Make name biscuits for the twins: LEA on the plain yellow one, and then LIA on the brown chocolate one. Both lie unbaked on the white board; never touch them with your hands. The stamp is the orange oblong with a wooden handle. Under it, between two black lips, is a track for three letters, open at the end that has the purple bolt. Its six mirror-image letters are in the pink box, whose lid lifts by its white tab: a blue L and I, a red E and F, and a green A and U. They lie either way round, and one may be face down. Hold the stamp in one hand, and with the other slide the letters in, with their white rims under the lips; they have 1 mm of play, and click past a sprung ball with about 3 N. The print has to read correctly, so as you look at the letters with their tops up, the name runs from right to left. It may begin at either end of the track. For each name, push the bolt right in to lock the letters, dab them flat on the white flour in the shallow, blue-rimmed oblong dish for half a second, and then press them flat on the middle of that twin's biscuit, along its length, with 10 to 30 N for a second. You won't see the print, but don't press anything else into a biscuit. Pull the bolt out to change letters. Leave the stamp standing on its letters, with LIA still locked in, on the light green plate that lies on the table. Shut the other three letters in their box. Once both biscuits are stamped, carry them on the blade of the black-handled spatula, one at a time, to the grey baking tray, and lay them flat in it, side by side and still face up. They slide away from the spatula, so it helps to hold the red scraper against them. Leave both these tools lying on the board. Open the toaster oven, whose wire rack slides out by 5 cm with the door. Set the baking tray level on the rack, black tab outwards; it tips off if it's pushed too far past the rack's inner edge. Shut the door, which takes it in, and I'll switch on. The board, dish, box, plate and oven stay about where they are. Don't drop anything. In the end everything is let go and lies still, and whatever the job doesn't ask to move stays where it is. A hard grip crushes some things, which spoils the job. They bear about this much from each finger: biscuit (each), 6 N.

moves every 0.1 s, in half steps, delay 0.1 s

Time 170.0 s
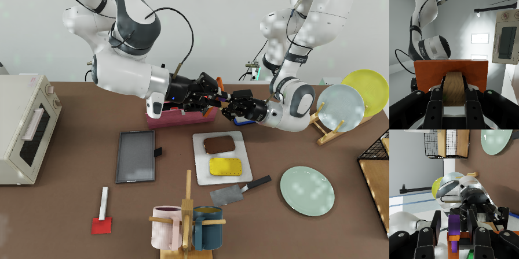C554 R524643380592537509463593497036e412590478 L520657393408461493462592494025e609594473

hold
hold
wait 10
R498502502500500500464
R498502502500500500464
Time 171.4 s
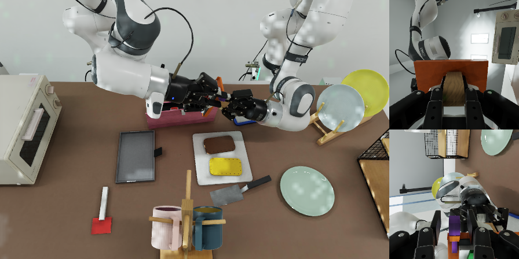C554 R524643380592537508463593496034e412590478 L520657394408462493462592494025e609594474

R498502502500500500466
R498502502500500500481
R498502502500500500486
R498502502500500500486
